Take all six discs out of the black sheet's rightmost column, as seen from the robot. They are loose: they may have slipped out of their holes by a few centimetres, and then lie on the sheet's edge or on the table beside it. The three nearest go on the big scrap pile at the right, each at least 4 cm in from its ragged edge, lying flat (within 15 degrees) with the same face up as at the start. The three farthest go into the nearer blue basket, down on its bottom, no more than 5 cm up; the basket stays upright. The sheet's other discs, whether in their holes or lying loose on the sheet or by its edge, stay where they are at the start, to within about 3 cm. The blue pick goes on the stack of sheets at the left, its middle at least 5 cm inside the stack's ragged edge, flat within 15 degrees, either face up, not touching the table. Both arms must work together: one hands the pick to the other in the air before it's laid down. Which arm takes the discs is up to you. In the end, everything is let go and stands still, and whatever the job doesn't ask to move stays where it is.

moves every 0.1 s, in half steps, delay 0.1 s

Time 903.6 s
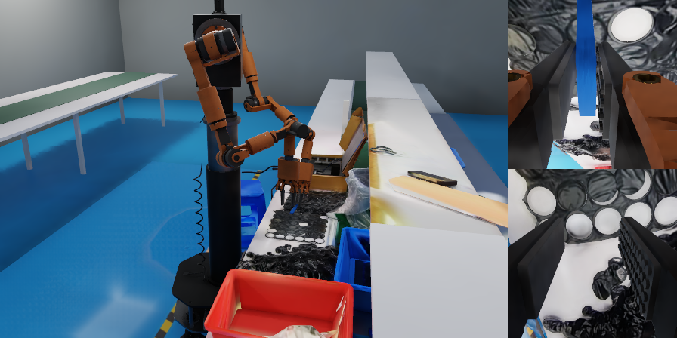C520 R535689671500600500592500460034e476622626 L551707707481587454592500461012e516606796 E500552

L588532642506498500500e532486538
L588526654e538482542
L576514646e536480544
L560504624496498502500e530482540
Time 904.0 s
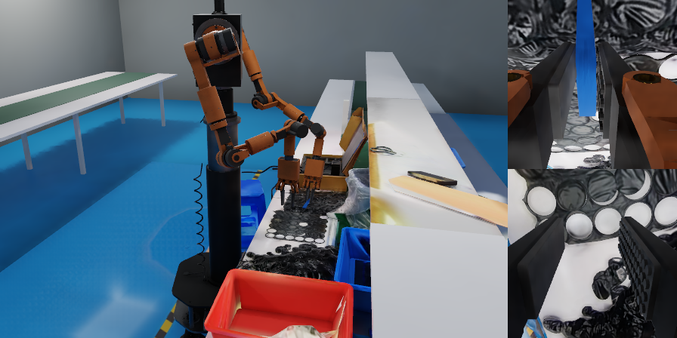C520 R535689671500600500592500460034e476622626 L568713738481588457592500461012e522604803 E500552

L540498592494500500500e526482530
L524494552494498500500e512492520
L508498520e506494508
L502498502
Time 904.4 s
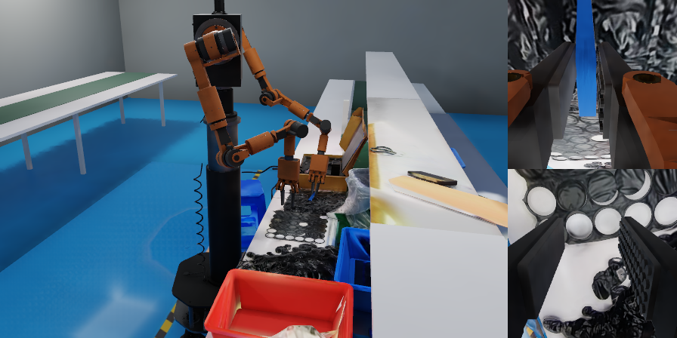C520 R535689671500600500592500460034e476622626 L574713753481587454592500462012e526601808 E500552

hold
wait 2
L500512500
L500524500
L500516502
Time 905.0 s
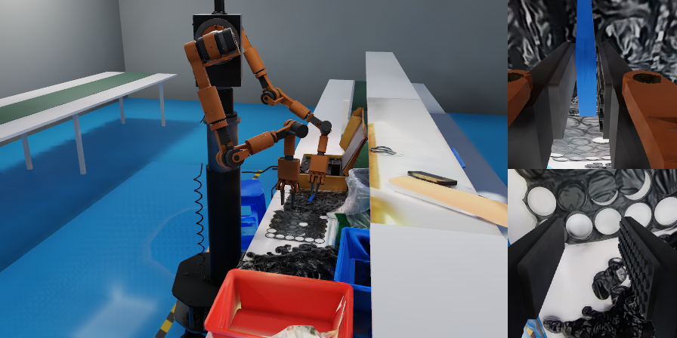C520 R535689671500600500592500460034e476622626 L573716753480587454592500461012e529598807 E500552

L502510500
L502512500
L502508500502500500524
L502504500500500500524
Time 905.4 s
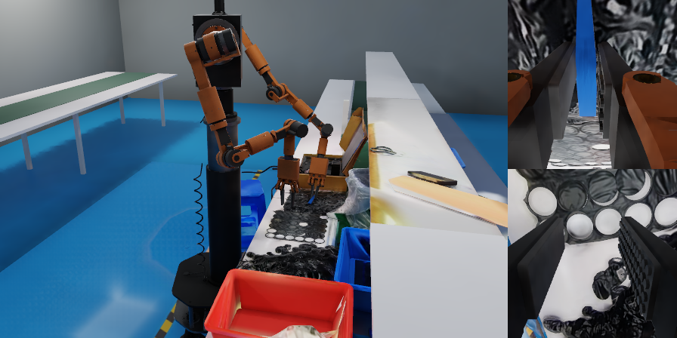C520 R535689672500600500592500461034e476623626 L573718753481587454592500461017e533594805 E500552

L500500500500500500518
hold
hold
hold
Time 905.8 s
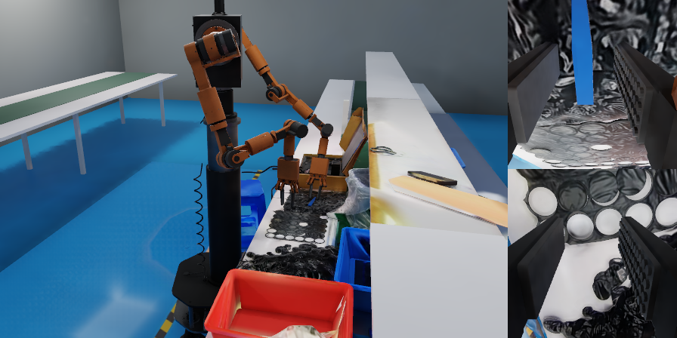C520 R535689672500600500592500461034e476623626 L574717752481587454592500461034e533595805 E500552

hold
L502490506e474530526
L506476514e460544540
L510452528
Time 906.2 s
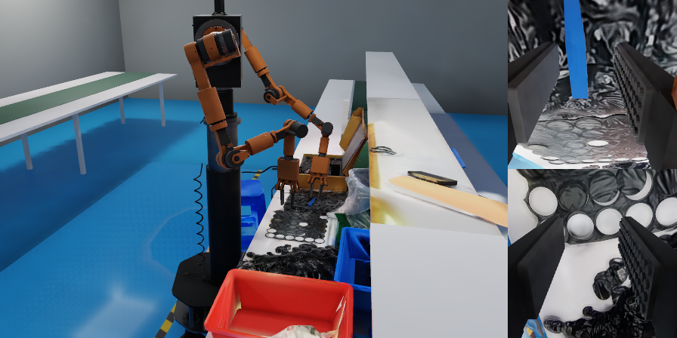C520 R535689672500600500592500461034e476623626 L575714753481587454592500461034e529599809 E500552

L508436540
L510434544
L514430544
L508460524
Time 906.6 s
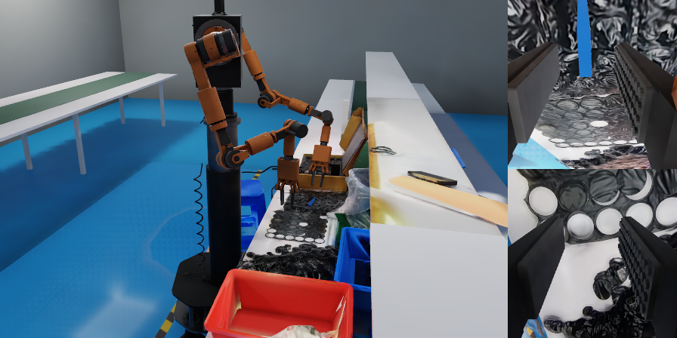C520 R535689672500600500592500461034e476623626 L578699761481587454592500461034e523605818 E500552

L502494508
hold
hold
hold
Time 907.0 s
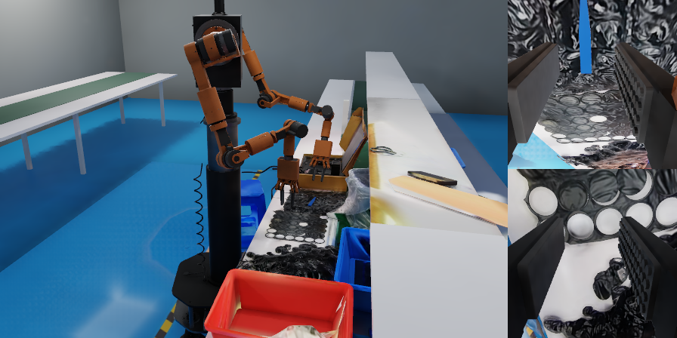C520 R535689672500600500592500461034e476623626 L579698763481587454592500461034e523605820 E500552

hold
hold
hold
hold
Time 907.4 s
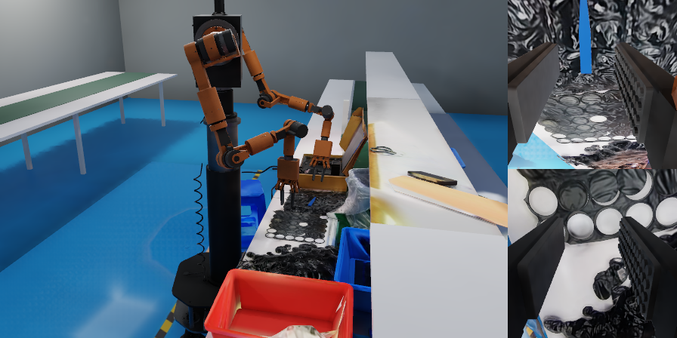C520 R535689672500600500592500461034e476623626 L579698763481587454592500461034e523605820 E500552

hold
hold
hold
hold
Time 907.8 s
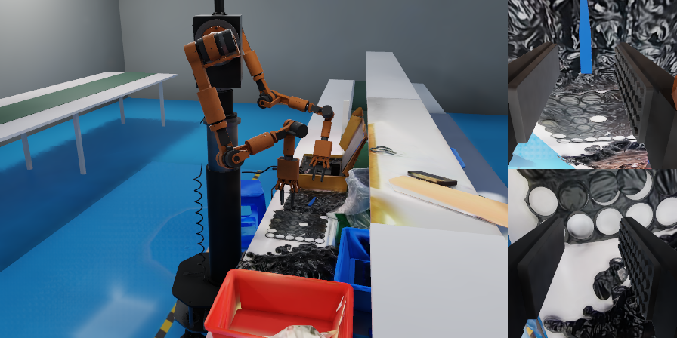C520 R535689672500600500592500461034e476623626 L579698763481587454592500461034e523605820 E500552

hold
hold
hold
hold
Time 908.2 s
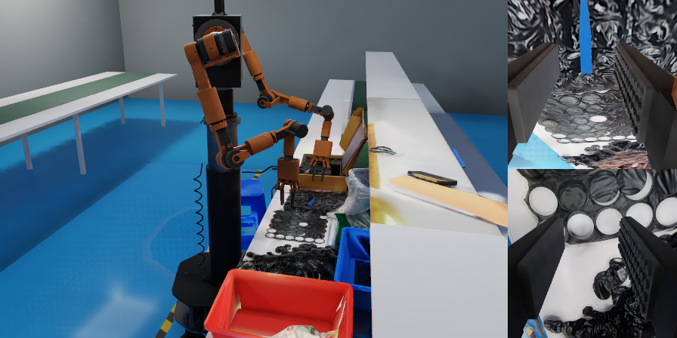C520 R535689672500600500592500461034e476623626 L579698763481587454592500461034e523605820 E500552

done
